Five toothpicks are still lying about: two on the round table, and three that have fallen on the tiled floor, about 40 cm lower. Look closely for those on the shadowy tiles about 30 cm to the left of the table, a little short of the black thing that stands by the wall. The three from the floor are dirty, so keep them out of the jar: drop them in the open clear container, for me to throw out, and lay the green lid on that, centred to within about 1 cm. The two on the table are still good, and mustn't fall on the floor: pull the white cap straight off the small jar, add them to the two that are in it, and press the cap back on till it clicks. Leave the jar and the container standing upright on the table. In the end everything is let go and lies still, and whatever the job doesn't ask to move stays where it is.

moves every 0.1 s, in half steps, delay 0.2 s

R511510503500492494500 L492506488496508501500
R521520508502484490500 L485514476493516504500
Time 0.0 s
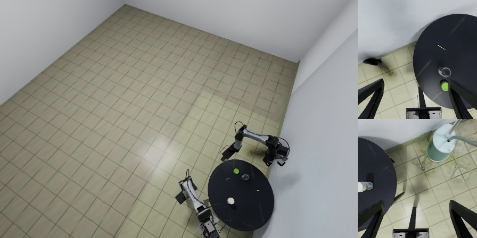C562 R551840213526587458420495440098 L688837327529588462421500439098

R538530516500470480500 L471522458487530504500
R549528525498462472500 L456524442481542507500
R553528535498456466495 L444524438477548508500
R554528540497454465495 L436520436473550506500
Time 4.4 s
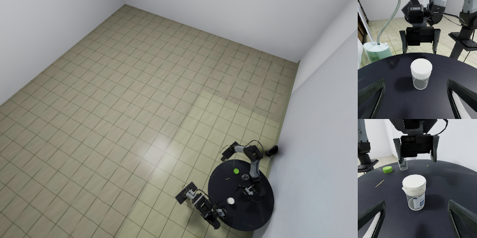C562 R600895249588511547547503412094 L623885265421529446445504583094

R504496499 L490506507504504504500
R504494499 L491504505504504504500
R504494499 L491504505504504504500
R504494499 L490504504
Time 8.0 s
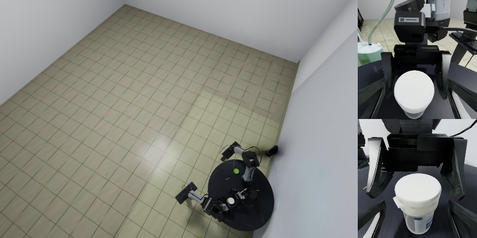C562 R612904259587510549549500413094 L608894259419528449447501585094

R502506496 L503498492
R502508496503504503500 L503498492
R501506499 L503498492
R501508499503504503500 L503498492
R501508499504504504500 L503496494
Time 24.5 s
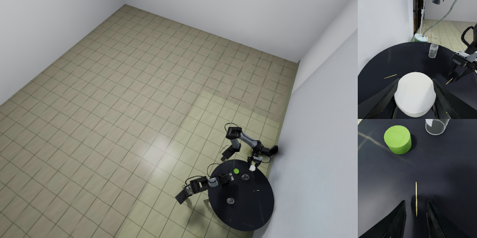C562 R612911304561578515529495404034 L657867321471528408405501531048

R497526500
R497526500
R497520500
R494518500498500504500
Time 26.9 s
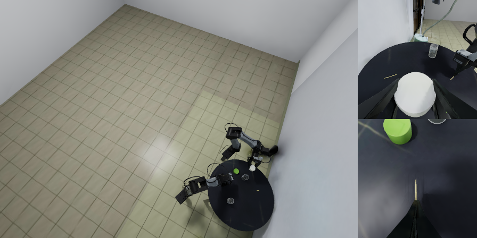C562 R608907303553584511531492405000 L657867321471528408405501531048

R532418450460476499500
R530418447460474499500
R530420444460472502500
R524422441460472505500
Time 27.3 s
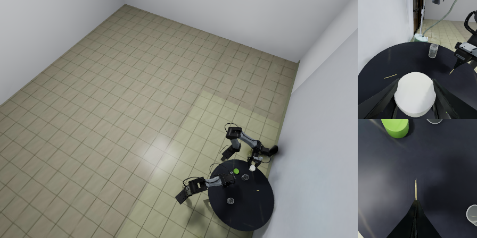C562 R609900297545590500544478413000 L657867321471528408405501531048

R526422440459472506500
R523424440459472509500
R523426437456472512500
R521428435456474512500
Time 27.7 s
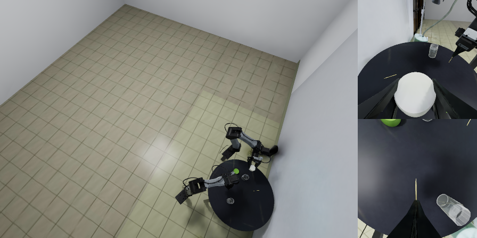C562 R609889289537592488557467425000 L657867321471528408405501531048

R523430434456474512500
R519438433454476513500
R517446431456476514500
R516456432456478517500
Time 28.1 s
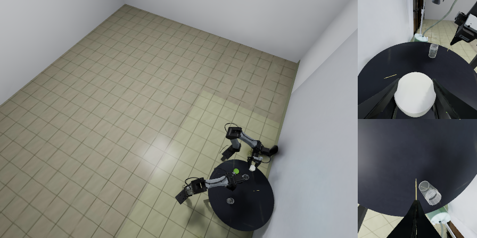C562 R609880281530591472570459442000 L657867321471528408405501531048

R514462431456478520500
R513468435456478523500
R510470435457480524500
R511474437458480526500
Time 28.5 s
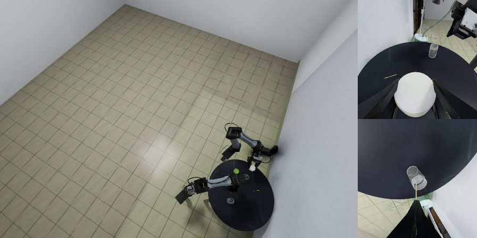C562 R610876273524587457581458460000 L657867321471528408405501531048

R511476437460480527500
R511486439461480529500
R511492445465480527500
R511494456473484521500
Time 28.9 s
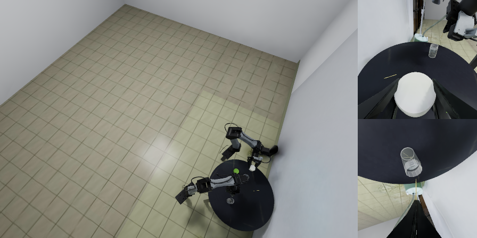C562 R609875265515580443591466476000 L657867321471528408405501531048

R509496469481490512500
R508500479489496505500
R506508483493498504500
R503516486496500504500
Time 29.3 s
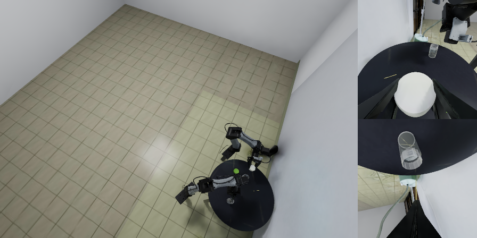C562 R610876262513575436595471485000 L657867321471528408405501531048

R500522486496500504500
R498522486497500506500
R498518486497500506500
R499510487497500506500
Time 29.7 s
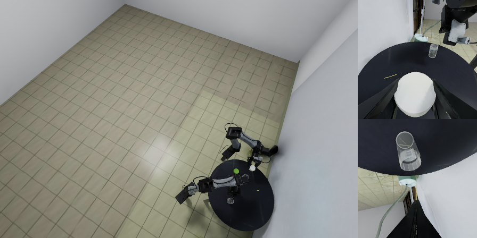C562 R611878262514575435594470486000 L657867321471528408405501531048

R499506487
R500504486
R499504487
R499504487
R500504489
R500504489
R500504489
R500504489
R500504489
R500502489
R500500492
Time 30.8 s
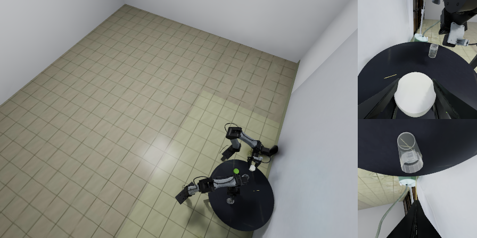C562 R610879261513575435595472486000 L656867321471528408405501531048

R502498496
hold
hold
R506510494
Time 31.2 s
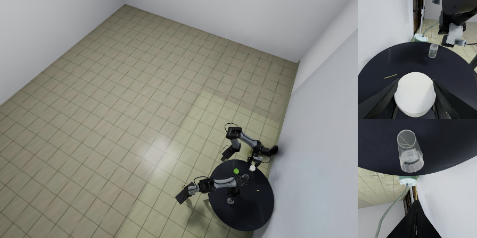C562 R610879260512575435595473486000 L656867321471528408405501531048

R509524492
R507542493
R499556496
R496554498
R493546498
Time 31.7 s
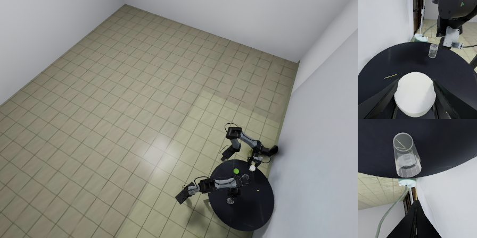C562 R612885259513575435595471486000 L656867321471528408405501531048

R496530498
R496520498
R499512499
R499510499
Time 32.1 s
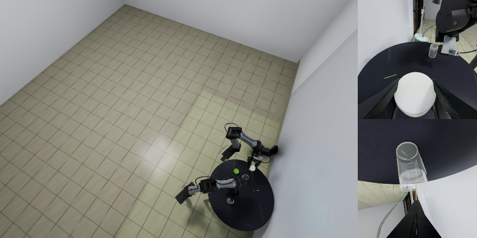C562 R611891259512575435595472486000 L656867321471528408405501531048

R499508499500500500514
R499506499499500501514
R497504500499500501510
R499504499
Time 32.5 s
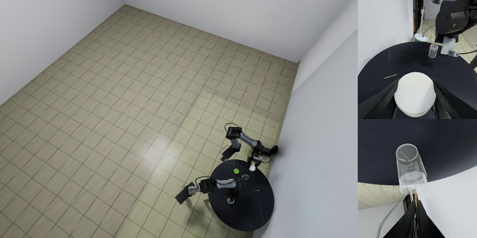C562 R612891259512575434595472486013 L656867321471528408405501531048

hold
R497504500
R497466500
R497428500
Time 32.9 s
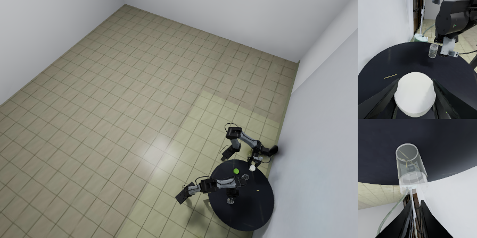C562 R612891259512574434595472486014 L656867321471528408405501531048

R515416505504504490500
R537420509510508476500
R545444515519516471500
R549466520528524465500
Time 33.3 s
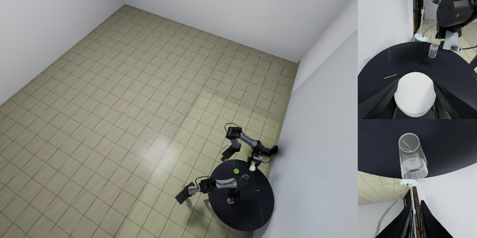C562 R613881259512575435595472485014 L656867321471528408405501531048

R556488524535528464500
R554504528538528467500
R557510531539528466500
R560510534540528464500
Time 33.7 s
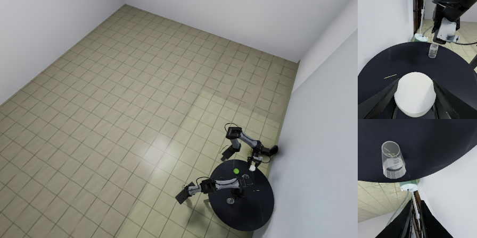C562 R621878261517580443587460470014 L656867321471528408405501531048

R566510537542530466500
R567510536542530466500
R570516536545530466507
R571518537545528466507
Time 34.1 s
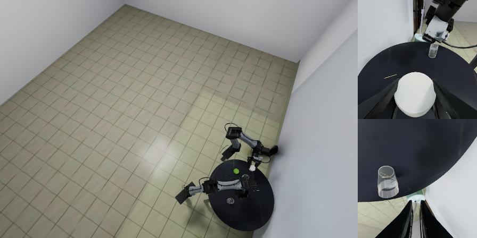C562 R629880263522585452576454454014 L656867321471528408405501531048

R573520539546528467508
R574522540546528467505
R575524541546528467507
R575524539546530470505
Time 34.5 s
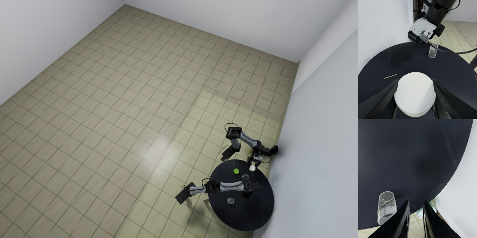C562 R642886267532588465559453434026 L656867321471528408405501531048

R575522539546530470506
R578520539546530470500
R575516539546530470500
R577512537546530470500
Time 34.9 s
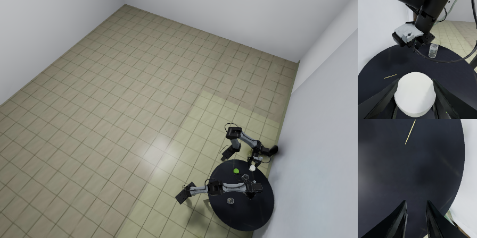C562 R653891270541588476542458419032 L656867321471528408405501531048

R576510536547530471500
R576508536547530471500
R574506537549530473500
R571506537549530473500
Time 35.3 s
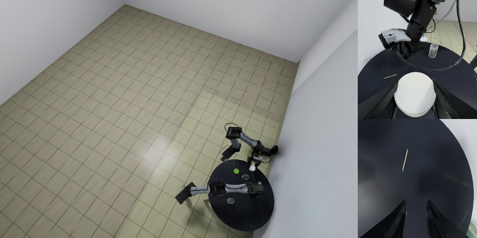C562 R664896273550585484523469408032 L656867321471528408405501531048

R566510534546528476500
R554512531543524481500
R545512527537518484500
R535502522530512488500
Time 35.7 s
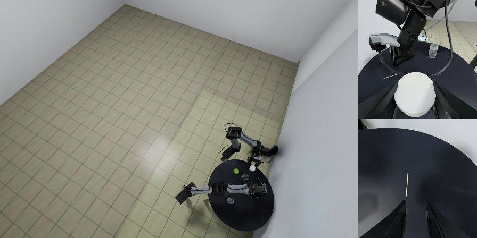C562 R672900275557581491509482402032 L656867321471528408405501531048

R522500518521506491500
R517502515516504493500
R511506514511500495500
R504516513511500497500
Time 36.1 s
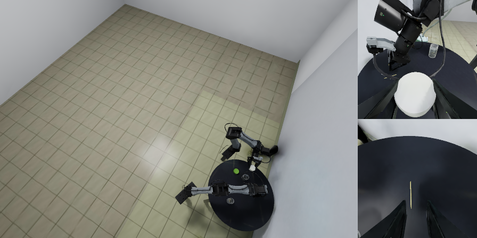C562 R676902276561579494503490401032 L656867321471528408405501531048

R500524511508498500500
R497526511510498502500
R500522511508498500500
R500520511510498502500
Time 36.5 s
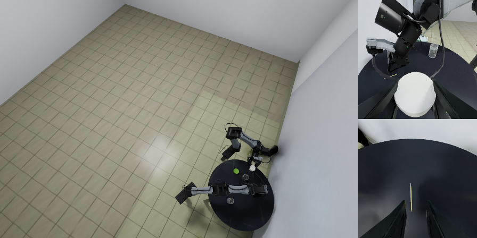C562 R677904276562578494502491400032 L656867321471528408405501531048

R500516511510498502500
R500512511508498500500
R500508511508500500500
R500508511508500500500
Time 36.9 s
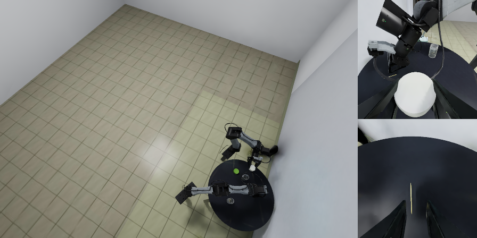C562 R677906277562578495502491400032 L656867321471528408405501531048

R500504511508500500500
R500504511508498500500
R500504511508498500500
R500504511507498502500
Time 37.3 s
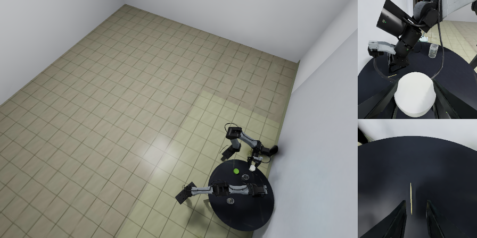C562 R676906277562579495502492400032 L656867321471528408405501531048

R500504511507498502500
R501504510508498500500
R501504510508498500500
R501504510508498500500
R501504510508498500500
R500504511508498500500
R501504513508498500500
R501504510506498500500
R500504508
R501504507
R501504507
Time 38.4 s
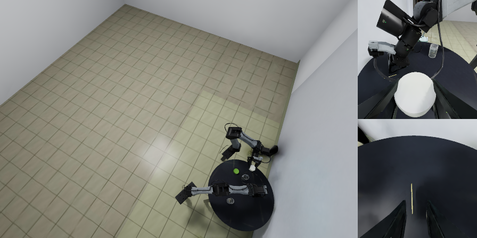C562 R676906277562579496502493400032 L656867321471528408405501531048

R501504507
R501504507
R501504507
R501504507
R501504507
R500504508
R498508510
R497514511506496500500
R497514511
R495514513504496502500
R494514514503494500500
R494514514503494500500
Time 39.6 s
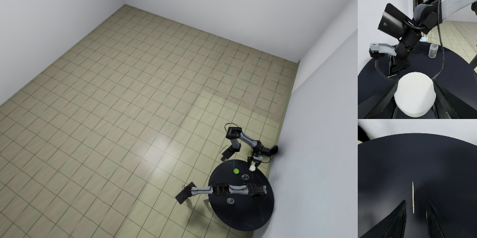C562 R676908278562579497503494400032 L656867321471528408405501531048

R495512513
R500506511
R500510511
R497514511
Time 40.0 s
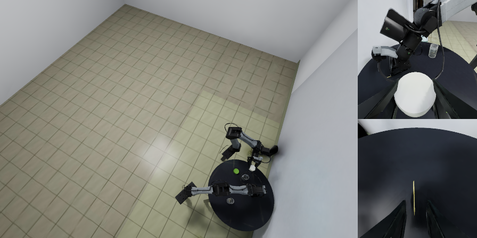C562 R676910278562579498504494400032 L656867321471528408405501531048

R497516511
R497520511
R497516511
R497518511
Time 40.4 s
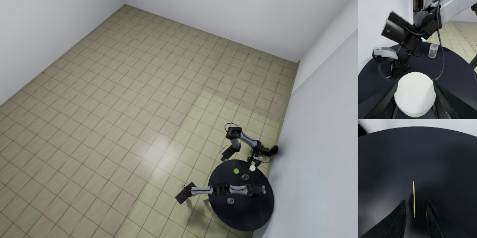C562 R676912278562578498504494400032 L656867321471528408405501531048

R497520511
R494524511
R491526511501496504500
R491526511501496507500
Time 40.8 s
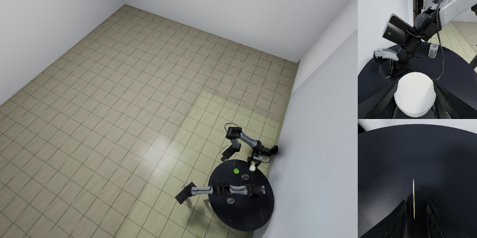C562 R676914278563578498504494400032 L656867321471528408405501531048

R500500500500500500500
R500500500
R499500501
hold
R499500501500500500468
R499500501500500500468
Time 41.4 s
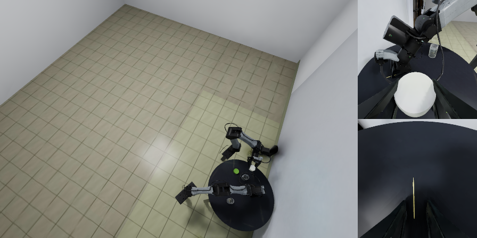C562 R675914278562578498504495400021 L656867321471528408405501531048

R499500501500500500490
hold
hold
hold
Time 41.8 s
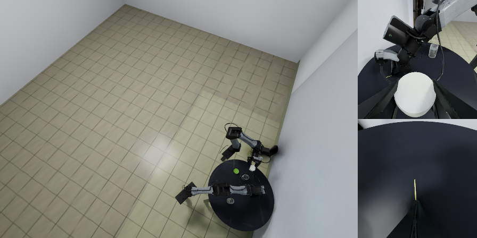C562 R675914278562578498504495400000 L656867321471528408405501531048

R499466501
R499430501
R490412498494496503500
R490396496489492500500
R482386490479482498500
R474374484470476498500
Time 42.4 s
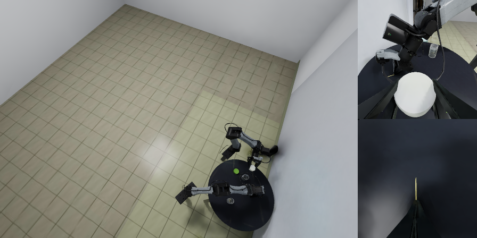C562 R671914278554584498505494400000 L656867321471528408405501531048

R469370479463472496500
R467370477460470496500
R458380476459468500500
R448396478459466506500
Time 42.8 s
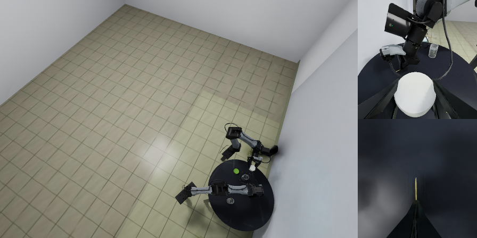C562 R663906275546588492518482403000 L656867321471528408405501531048

R444406479460466510500
R441410479462466512500
R441404479460466510500
R440398480460466510500
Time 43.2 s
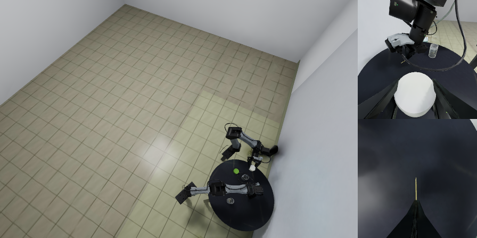C562 R652898271537591484536470412000 L656867321471528408405501531048

R438394482460466510500
R438396482459468512500
R437402480459468512500
R438410479459468515500
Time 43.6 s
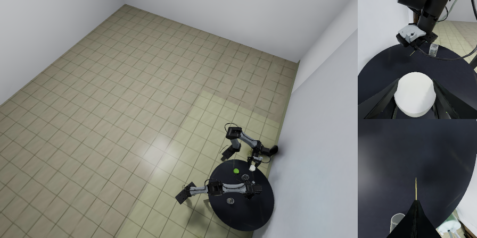C562 R642888268529592473553461425000 L656867321471528408405501531048

R437418477460468516500
R440424477460470516500
R441432476461470517500
R443436477460468519500
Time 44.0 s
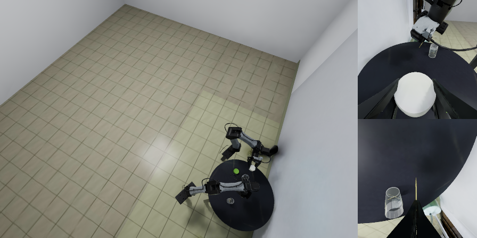C562 R631882265521589461569458441000 L656867321471528408405501531048

R445440477461468520500
R444442479463468522500
R447446479464468523500
R448448478464468523500
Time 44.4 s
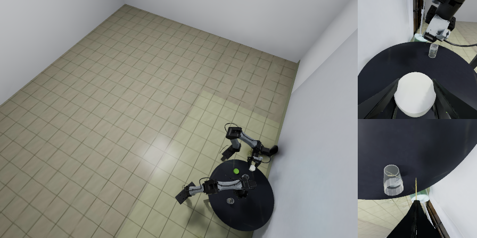C562 R622879262515585449583461459000 L656867321471528408405501531048

R452458479467470523500
R457464481471472519500
R465468484476476515500
R480472491481482507500
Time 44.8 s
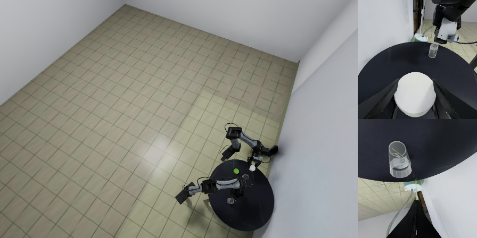C562 R614879260509579439593471476000 L656867321471528408405501531048

R493474496487488498500
R500478500492492494500
R499480501494494494500
R500480503496494493500
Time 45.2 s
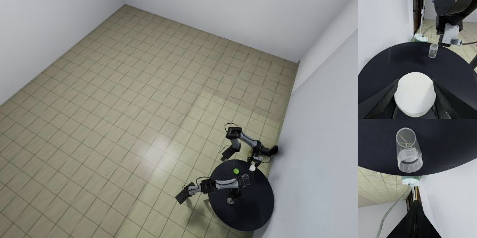C562 R611881258507576435596476483000 L656867321471528408405501531048

R500482503496494493500
R500478503496494493500
R500472503496496493500
R500468503496496490500
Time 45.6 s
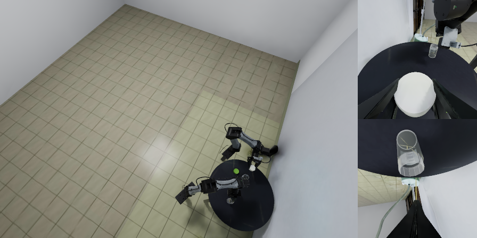C562 R611883258507576435596477483000 L656867321471528408405501531048

R501466501496496490500
R500466503496496493500
R501464501495496491500
R503464503496496490500
